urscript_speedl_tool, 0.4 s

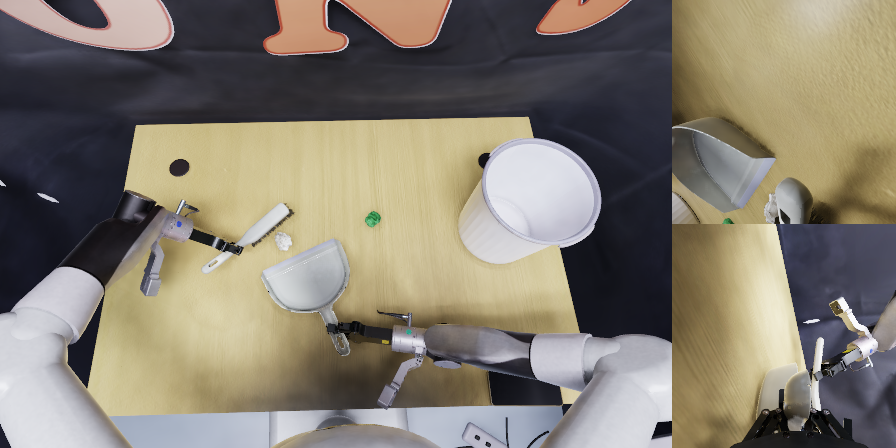R -6 912 79, -98 14 14, -11 -97 21, 12. L -249 908 274, 61 79 -4, -67 54 50, 19. Camera 982, 0 94 35, 100 0 0

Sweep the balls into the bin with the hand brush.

speedl(in_tool([0.000, 0.000, 0.000, 0.00, 0.00, 0.00]), a=5) # right
rq_move(255) # right
speedl(in_tool([0.021, -0.032, 0.033, 0.00, 0.00, 0.00]), a=5) # left
rq_move(253) # left
